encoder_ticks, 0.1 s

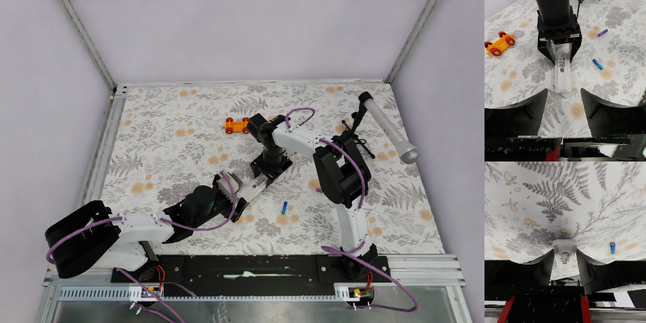R joints 36 121 90 -61 -1 81, 290 -49 26, -2 0 -100, -71 -71 2, 47. L joints -56 75 17 37 -7 -1, 211 31 73, 62 -70 -35, -75 -66 -4, 71. Camera -179 -5 954, 50 3 -86, 0 -100 -3
2454,3427,3075,1357,2041,2969,47,1411,2900,2241,2468,1967,2041,71

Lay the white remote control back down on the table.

2450,3440,3076,1369,2042,2983,1,1419,2949,2220,2478,1964,2000,70
